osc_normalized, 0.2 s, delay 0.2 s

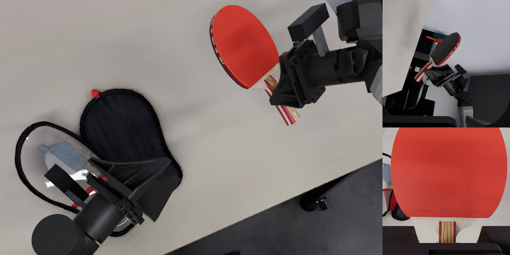R 411 -237 154, 46 57 -68, 49 -80 -34, 25. L 314 12 236, 54 -84 -2, 24 13 96, 60. Camera 137 37 841, 37 -13 -92, -33 -94 0

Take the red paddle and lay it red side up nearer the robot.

[-0.015, -0.159, -0.080, -0.215, 0.014, 0.356, 1.00, -0.002, 0.000, 0.000, -0.002, 0.003, -0.001, -0.63]
